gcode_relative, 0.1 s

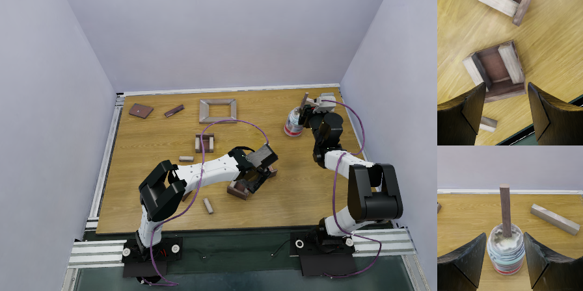R 461 -299 205, 100 4 -5, 4 -100 0, 46. L 216 -52 83, 33 -23 -91, -72 -69 -8, 52. Camera -171 49 970, 53 0 -85, -4 -100 -2

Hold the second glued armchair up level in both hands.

T1 G91 G1 X0.0 Y0.0 Z0.0 A0.0 B0.0 C0.0 S46.2
T2 G91 G1 X-1.0 Y1.7 Z0.5 A1.1 B0.5 C-3.9 S51.7
